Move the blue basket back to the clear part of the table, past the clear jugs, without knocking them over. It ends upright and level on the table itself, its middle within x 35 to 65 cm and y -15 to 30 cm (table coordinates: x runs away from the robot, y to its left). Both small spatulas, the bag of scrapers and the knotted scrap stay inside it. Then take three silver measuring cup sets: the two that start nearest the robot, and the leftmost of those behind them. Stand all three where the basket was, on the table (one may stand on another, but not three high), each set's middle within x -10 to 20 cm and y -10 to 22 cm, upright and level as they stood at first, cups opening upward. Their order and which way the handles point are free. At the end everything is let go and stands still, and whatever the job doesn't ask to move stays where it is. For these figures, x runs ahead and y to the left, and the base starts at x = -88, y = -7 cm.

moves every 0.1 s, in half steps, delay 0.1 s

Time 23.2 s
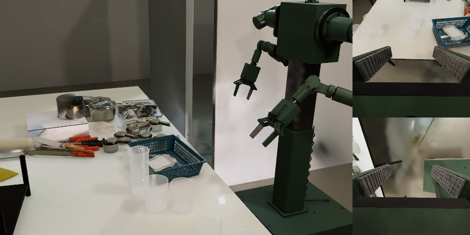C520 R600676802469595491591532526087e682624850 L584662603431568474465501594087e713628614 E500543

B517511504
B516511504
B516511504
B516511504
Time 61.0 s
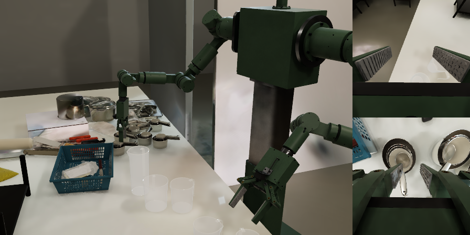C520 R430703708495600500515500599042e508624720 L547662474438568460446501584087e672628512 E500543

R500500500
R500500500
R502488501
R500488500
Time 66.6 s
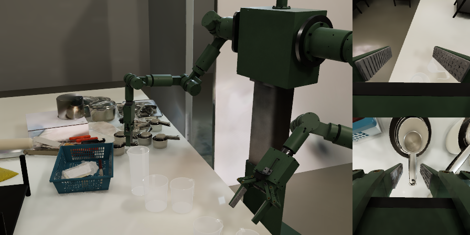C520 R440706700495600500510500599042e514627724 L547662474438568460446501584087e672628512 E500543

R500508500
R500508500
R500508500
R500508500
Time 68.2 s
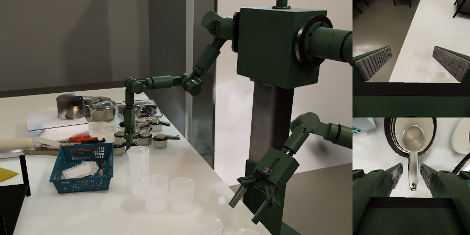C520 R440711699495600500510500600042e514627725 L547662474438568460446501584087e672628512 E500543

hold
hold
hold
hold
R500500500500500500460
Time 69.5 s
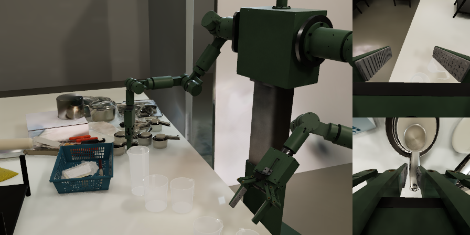C520 R440711699495600500510500600018e514627725 L547662474438568460446501584087e672628512 E500543

hold
R501488503
R500476504
R500474504
R501474503
R501474503
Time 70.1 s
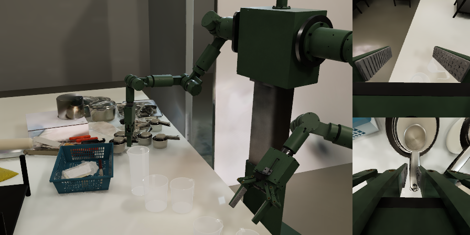C520 R440706700495600500510500600018e514627726 L547662474438568460446501584087e672628512 E500543

R501474503
R501474503
R499482502
R497482501
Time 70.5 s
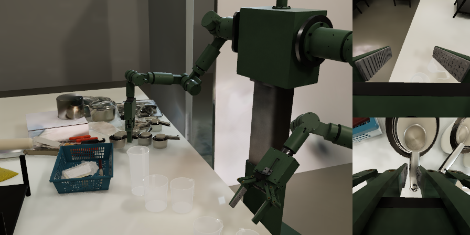C520 R440701701495600500510500600018e514627726 L547662474438568460446501584087e672628512 E500543

R498474499
R498472499
R498474499
R498474499
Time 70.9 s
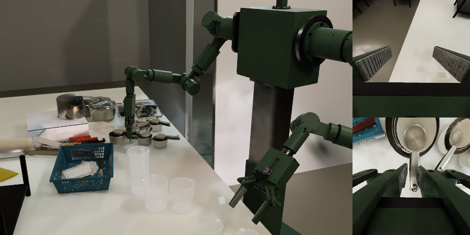C520 R440695701495600500510500600018e512626726 L547662474438568460446501584087e672628512 E500543

R498472499
R498472499
R498482499
R500482500
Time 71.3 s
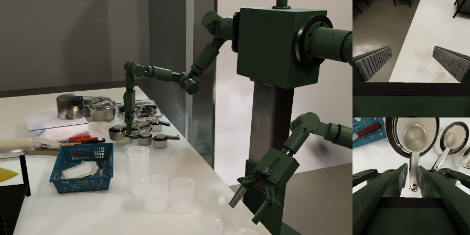C520 R440690701495600500510500600018e511625726 L547662474438568460446501584087e672628512 E500543

R500474500
R498472499
R498474499
R498474499
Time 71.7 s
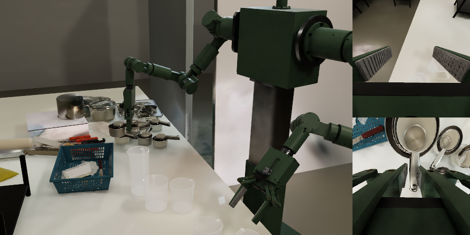C520 R440685701495600500510500600018e510625726 L547662474438568460446501584087e672628512 E500543

R498472499
R498472499
R498482499
R498494499
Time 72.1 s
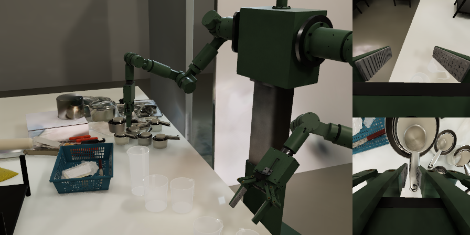C520 R440679701495600500510500600018e508623725 L547662474438568460446501584087e672628512 E500543

hold
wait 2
R505502492500498500490e499500497
R518508467504492500490e507504493
R536518435506484501490e515510483
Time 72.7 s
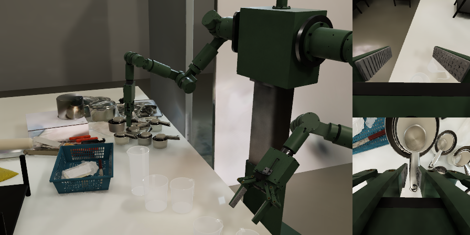C520 R442680698495600501507499600018e509624724 L547662474438568460446501584087e672628512 E500543

R557526408508476503490e525514478
R583532385508472503490e532516475
R610534368503468502490e540518470
R635536362502464501490e543520468
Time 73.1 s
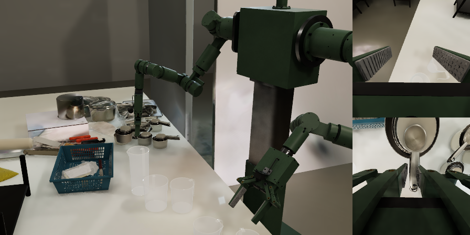C520 R459686674492600504487494599018e515627719 L547662474438568460447501584087e672628512 E500543

R654534365499462497490e544518466
R665530379498464496490e545516469
R663522397496468495490e543514473
R649514419494472494490e538510477
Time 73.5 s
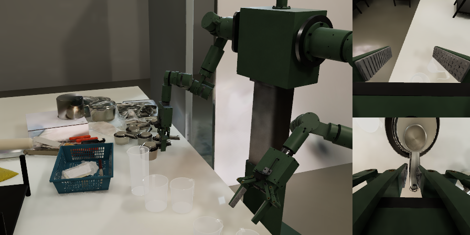C520 R490691649492600501464496593018e523630713 L547662474438568460447501584087e672628512 E500543

R619508442495480497490e531508484
R573504470497488498490e518504490
R525502490e507502497
R504502498
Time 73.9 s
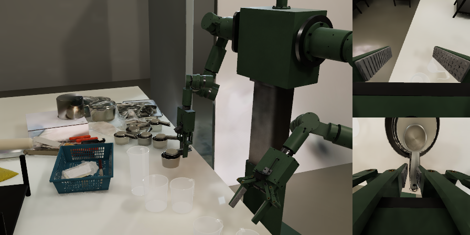C520 R511693639495600497452500588018e529631710 L547662474438568460447501584087e672628512 E500543

hold
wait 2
R500512500
R500524500
R501528503
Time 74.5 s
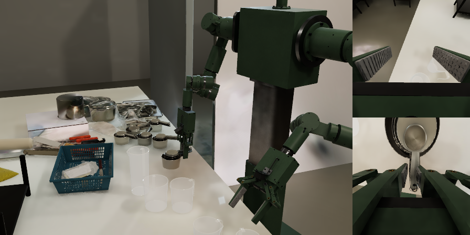C520 R511695638495600497452500588018e529632710 L547662474438568460447501584087e672628512 E500543

R501526503
R502524501
R502522501
R500518500
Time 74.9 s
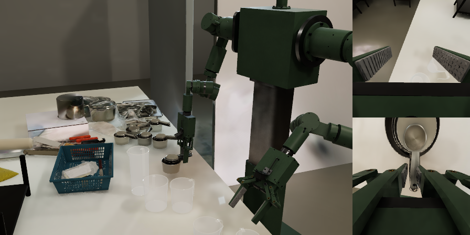C520 R511701639495600497452500588018e530632712 L547662474438568460447501584087e672628512 E500543

R500516500
R502516501
R501514503
R499512502
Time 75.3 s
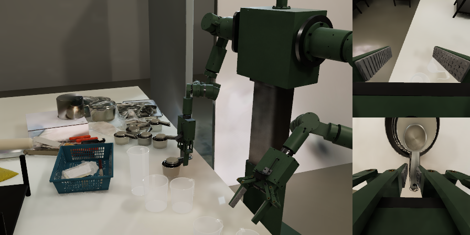C520 R511703639495600497452500588018e530632712 L547662474438568460447501584087e672628512 E500543

R500512500
R500512500
R500510500
R502508501
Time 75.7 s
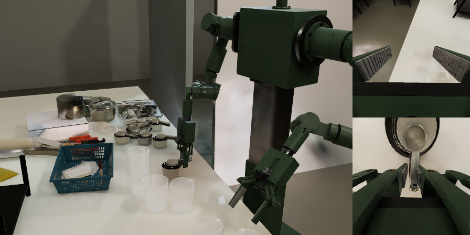C520 R511706639495600497452500588018e531632713 L547662474438568460447501584087e672628512 E500543

R502508501
R500508500
R500506500
R500506500
